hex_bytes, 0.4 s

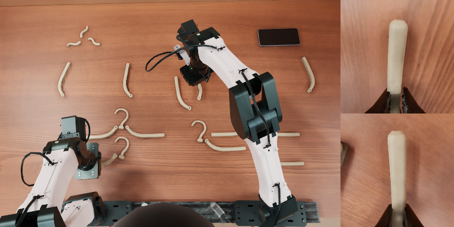R 64 902 416, 0 100 1, 85 0 52, 11. L -261 903 130, 2 100 1, -7 -1 100, 11. Camera 930, -3 95 31, 100 3 0

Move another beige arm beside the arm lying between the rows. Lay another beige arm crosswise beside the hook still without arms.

8097E785C800800800FFF7EE7FC854800800800FFF
